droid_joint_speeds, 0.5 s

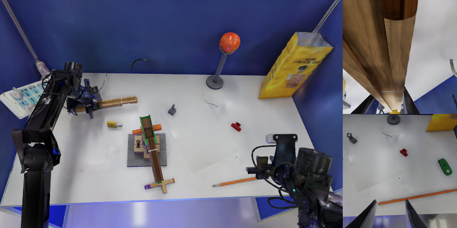R joints -12 43 57 -59 -9 -9, 234 -326 246, 70 0 -72, 0 -100 0, 37. L joints -4 146 138 -63 23 -105, 561 201 53, 24 -39 -89, 97 19 18, 26. Camera -2 9 853, 54 -10 -84, -6 -99 8

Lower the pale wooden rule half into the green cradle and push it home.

[0.00, 0.00, 0.00, 0.00, 0.00, 0.00, 0.58, -0.12, -0.25, -0.05, -0.04, -0.06, 0.20, 0.83]
